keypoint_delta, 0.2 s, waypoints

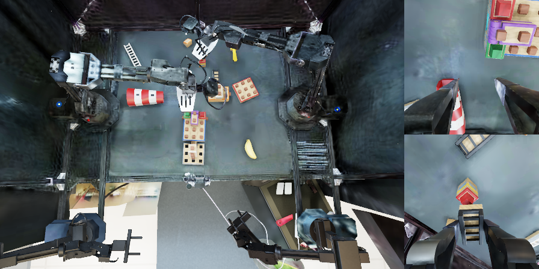R 2 914 538, -25 95 18, -59 0 -81, 31. L -61 863 303, -2 100 2, 5 2 -100, 39. Camera 1035, 1 98 19, 100 -1 0

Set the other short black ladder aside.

R461526489493501486510502503 L500500500500500505500500496
